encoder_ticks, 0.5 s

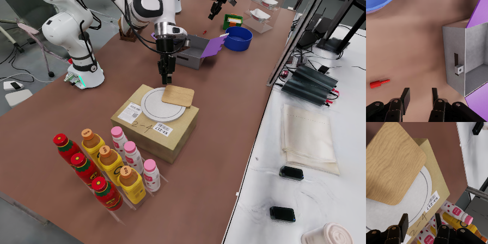R joints 3 -8 7 -139 -60 132 0, 531 -561 260, 38 -59 -71, 66 -36 66, 45. L joints -1 7 -18 -131 -36 123 16, 429 278 160, -27 -47 -84, -8 -86 50, 34. Camera 846 -1122 841, -22 55 -80, 90 44 6
2081,1954,2129,462,1365,3548,2045,45,2041,2132,1848,557,1633,3451,2235,34

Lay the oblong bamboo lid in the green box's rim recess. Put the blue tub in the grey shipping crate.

2136,2057,2206,529,1291,3381,2287,45,2039,2229,1871,700,1776,3447,2230,34
